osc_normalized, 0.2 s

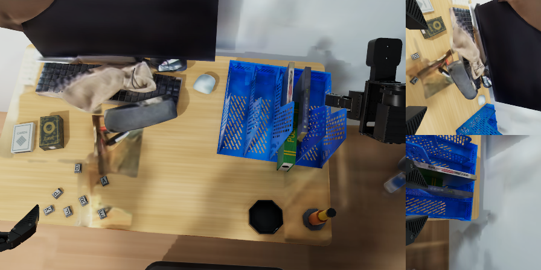R 530 -243 308, 50 3 -87, 3 -100 -1, 42. L 266 459 302, 76 -28 -59, -34 -94 0, 108. Camera 148 61 1071, 34 2 -94, 6 -100 0

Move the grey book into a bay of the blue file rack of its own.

[0.126, 0.128, 0.003, -0.016, 0.088, -0.040, 0.23, 0.000, 0.000, 0.000, 0.000, 0.000, 0.000, -1.00]
